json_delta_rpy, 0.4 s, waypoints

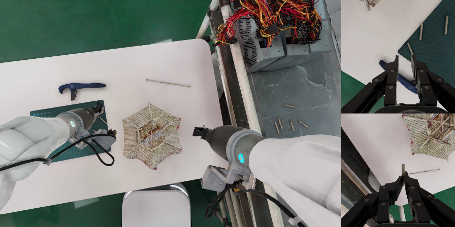R 444 -131 295, 12 8 -99, 24 97 10, 4. L 509 208 119, 20 -2 -98, -70 69 -16, 20. Camera 452 1 865, 7 -7 -100, -1 -100 7

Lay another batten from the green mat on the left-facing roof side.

{"right": {"position": {"x": -11.5, "y": 76.5, "z": -85.5}, "rotation": {"roll": 1.8, "pitch": -2.0, "yaw": 11.7}, "grip": 0.01}, "left": {"position": {"x": 21.0, "y": 24.1, "z": -72.1}, "rotation": {"roll": -2.8, "pitch": -2.2, "yaw": 17.7}}}
